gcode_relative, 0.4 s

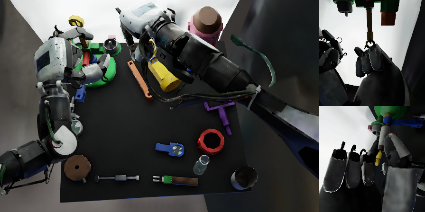R 565 44 187, -18 67 -72, -92 -37 -11, 14, tips 43 86 59, 44 47 64, 24 70 -1, 38 69 -17, 50 68 -32. L 548 123 227, 60 -78 -18, 80 56 24, 42, tips 22 -101 77, 22 -32 79, 20 -72 15, 37 -71 4, 53 -69 -8. Camera 150 -3 854, 37 -2 -93, -3 -100 0

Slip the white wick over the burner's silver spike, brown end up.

T1 G91 G1 X30.9 Y28.0 Z8.6 A-0.1 B3.2 C-5.8 S0.0
T2 G91 G1 X0.0 Y0.0 Z0.0 A0.0 B0.0 C0.0 S48.7
